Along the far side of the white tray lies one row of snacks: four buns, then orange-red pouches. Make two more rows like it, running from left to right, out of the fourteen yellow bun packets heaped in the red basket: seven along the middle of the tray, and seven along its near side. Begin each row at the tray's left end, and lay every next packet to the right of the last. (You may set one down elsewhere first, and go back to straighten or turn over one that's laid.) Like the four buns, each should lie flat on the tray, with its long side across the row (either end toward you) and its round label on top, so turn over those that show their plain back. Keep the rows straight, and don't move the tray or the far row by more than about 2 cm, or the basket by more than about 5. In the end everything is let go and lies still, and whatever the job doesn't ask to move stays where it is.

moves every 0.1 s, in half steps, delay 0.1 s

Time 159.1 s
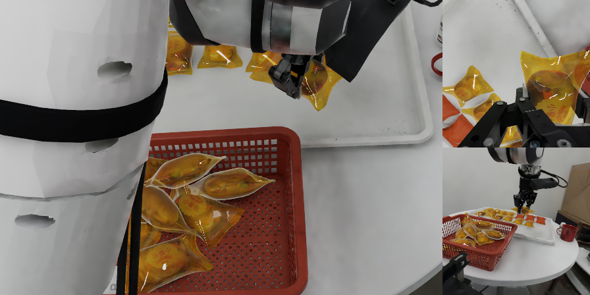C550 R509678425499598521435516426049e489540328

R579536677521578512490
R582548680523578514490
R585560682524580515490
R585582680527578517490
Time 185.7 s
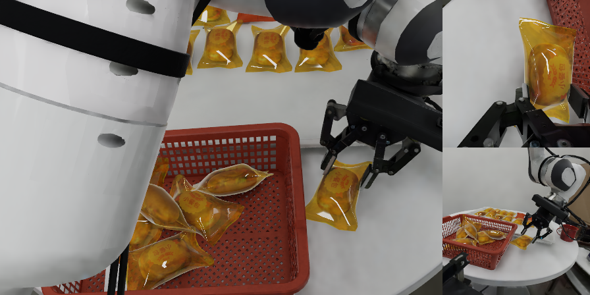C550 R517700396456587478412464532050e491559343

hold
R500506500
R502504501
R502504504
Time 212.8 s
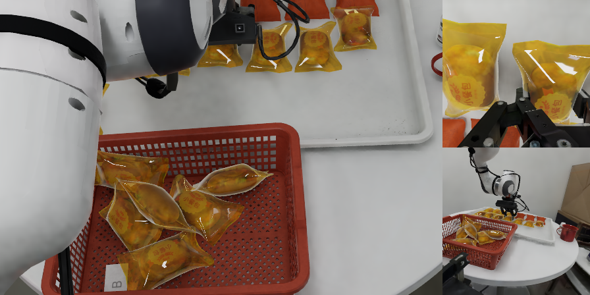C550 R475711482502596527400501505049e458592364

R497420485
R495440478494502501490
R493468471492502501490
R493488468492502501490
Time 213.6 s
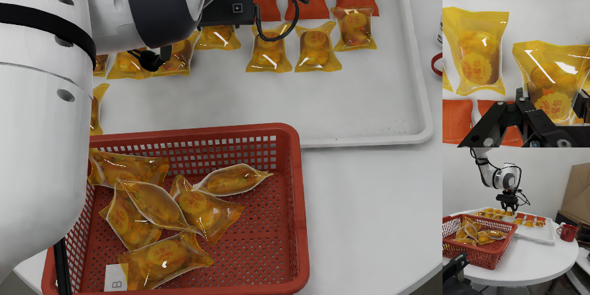C550 R475702482502596527400500505049e458584363

R501492490
R502496494
R501502498
R500504503
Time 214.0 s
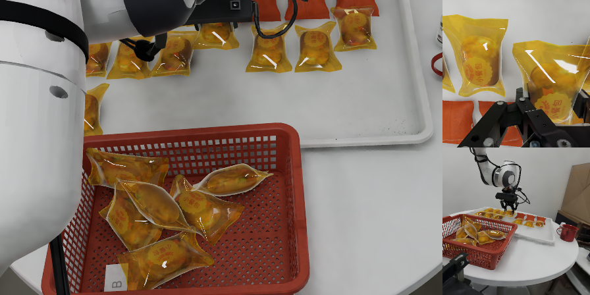C550 R474700480502597525400500506049e457581362

R499506504
R499504504
R499504507
R501504506
R501504506
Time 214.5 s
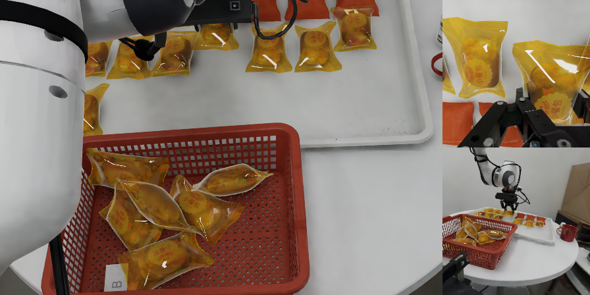C550 R474700480502597525400500506049e457581362

R501504506
R501504506
R501504506
R501504506
R501504506
R502502507
R502500507
R502500507
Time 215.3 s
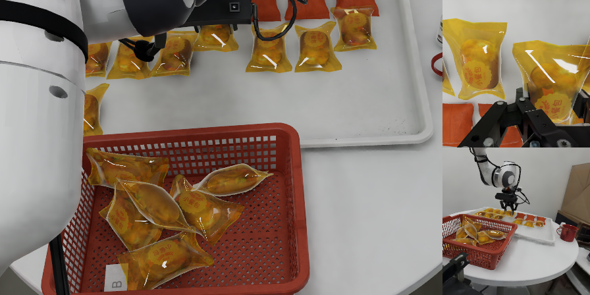C550 R474700480502597525400500506049e457581362

R501500506
R502500504
hold
hold
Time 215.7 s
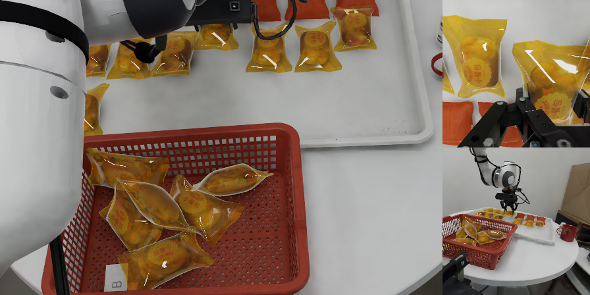C550 R474700481502597526400500506049e457582362

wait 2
R505500488494500498490
R512502476490502497490
R511524478488502498490
R505540481488500498490
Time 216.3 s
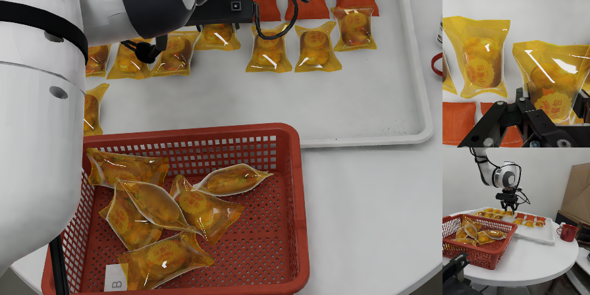C550 R475701480503597525400501507049e457583363

R503548487491500498490
R501548493493500499490
R500542497
R500530500
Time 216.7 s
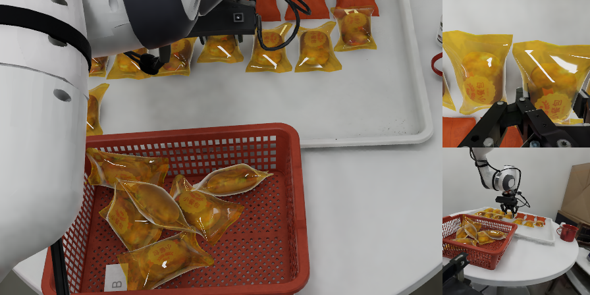C550 R476707478503598522400502507049e457586363

R502520501
R502510501497498500514
R501504498497500500514
R503500497496500499514
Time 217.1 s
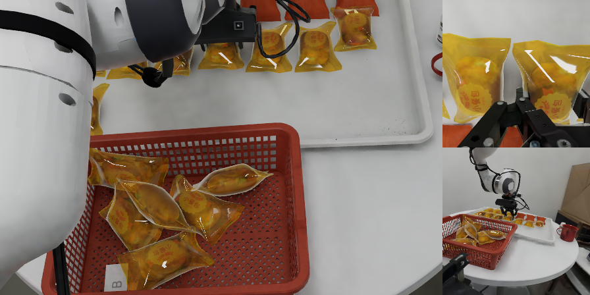C550 R476710479503598522400502507052e457590363

R501498496496500499509
R502498494
R501500493
R501500493
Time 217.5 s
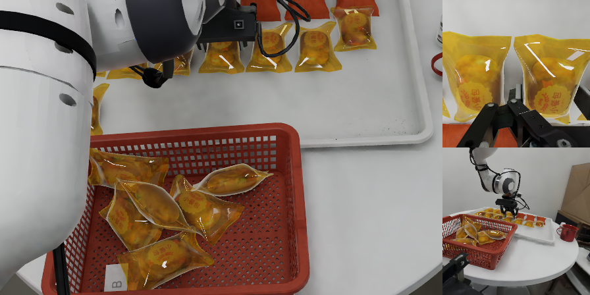C550 R476710479503598522400502507063e457590364

R501500496
hold
hold
hold
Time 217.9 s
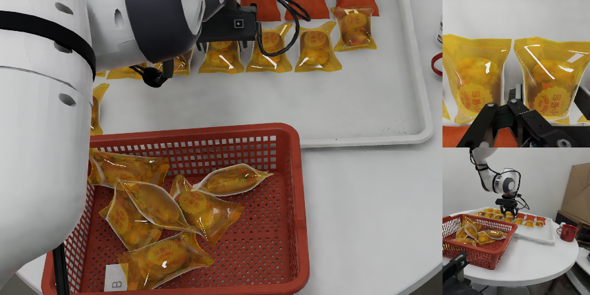C550 R476710478503598520400502507063e457590364

R499490489
R498480480
R497480479
R497480479
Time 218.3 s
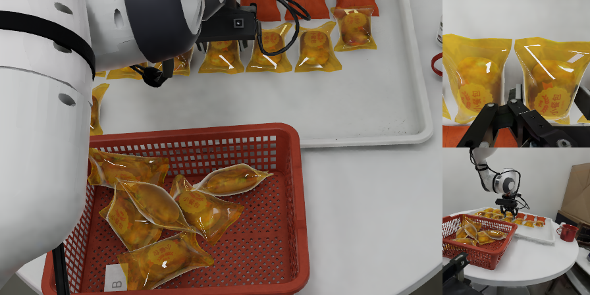C550 R476710478504598520400502507063e457590364

R498482480
R498484483
R498486483
R498492480
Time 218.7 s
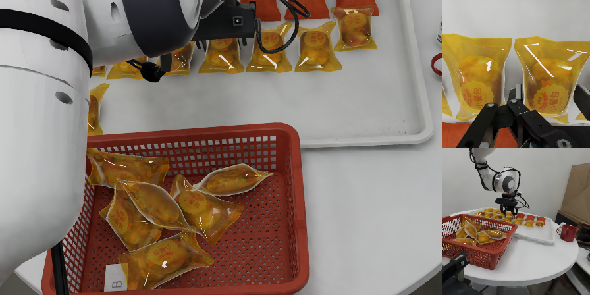C550 R476708478504598521400503507063e457588363

R498502477
R499512476
R500518482
R499516489
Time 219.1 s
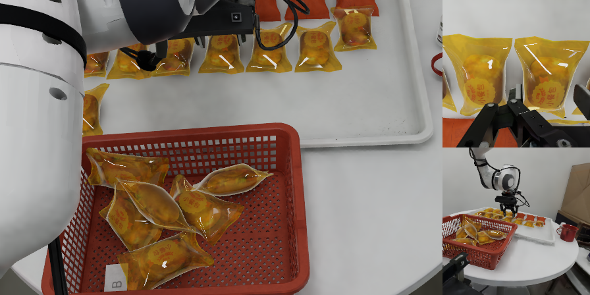C550 R476706477504598521400503507063e456584363

R500510497
R499502504
R499500507
R499498507
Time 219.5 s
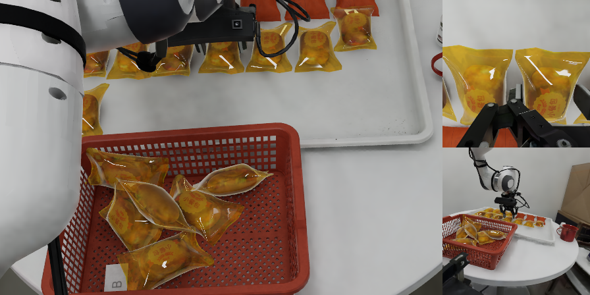C550 R476708475504598520400503508063e456584363

R499498507
R499498507
R499500507
R499500507
R499502504
R500504503
R500504500
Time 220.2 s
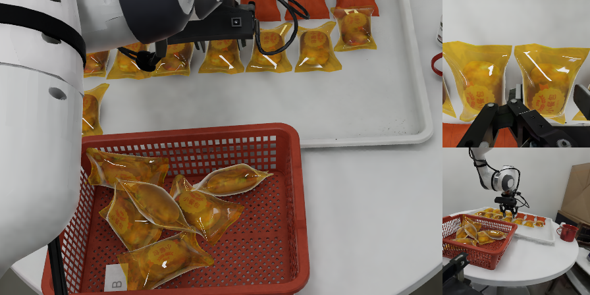C550 R475707476504598520400503507063e456584363

R500506500
R500506500
R502506501
R502504501
R502504501
hold
R508474496502500501500
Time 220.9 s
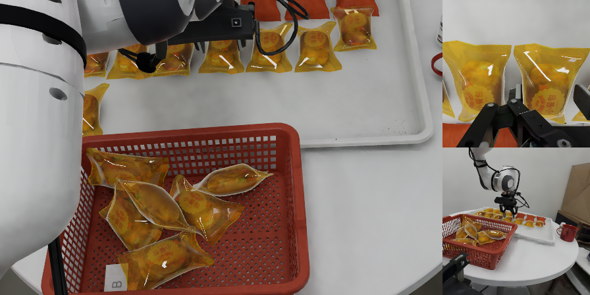C550 R475708476504598520400503507063e457584363

R515446494
R550422490510502503506
R581404484516504506506
R599418475519504508500
